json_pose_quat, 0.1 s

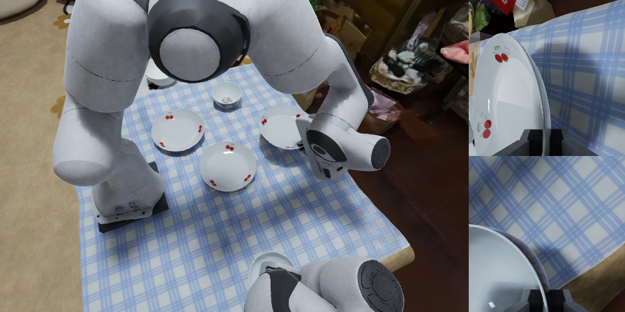R 295 -21 120, -16 13 -98, 75 -63 -20, 5. L 515 321 94, -12 65 -75, 11 -74 -66, 5. Camera 151 -3 774, 19 47 -86, 93 -37 0
{"right": {"position": [0.295, -0.021, 0.120], "rotation": [0.091, -0.903, -0.418, 0.044], "gripper": 0.005}, "left": {"position": [0.515, 0.321, 0.094], "rotation": [0.350, -0.933, -0.074, 0.039], "gripper": 0.005}}

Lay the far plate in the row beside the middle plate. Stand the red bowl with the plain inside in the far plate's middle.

{"right": {"position": [0.298, -0.018, 0.118], "rotation": [0.104, -0.900, -0.420, 0.050], "gripper": 0.000}, "left": {"position": [0.518, 0.326, 0.100], "rotation": [0.359, -0.929, -0.080, 0.029], "gripper": 0.000}}
